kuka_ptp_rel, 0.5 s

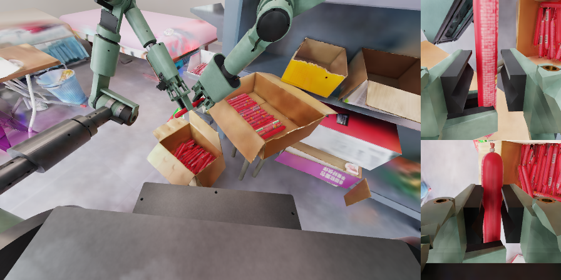R joints 50 92 -41 -84 132 23 122, 539 88 547, 37 49 -79, -49 -62 -61, 14. L joints 11 86 -78 -76 -89 124 134, 509 127 545, -37 -49 -79, 48 63 -61, 24. Torso joints 0. Base. Head 5 52. Camera 108 5 876, 61 6 -79, 9 -100 0

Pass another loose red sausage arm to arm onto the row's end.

R: PTP_REL {A1 1.50, A2 -2.09, A3 0.63, A4 -1.56, A5 0.54, A6 1.54, A7 -0.94}
R: GRIP(0.0)
L: PTP_REL {A1 -1.83, A2 -2.61, A3 -0.04, A4 3.72, A5 0.58, A6 2.58, A7 4.05}
L: GRIP(75.4)
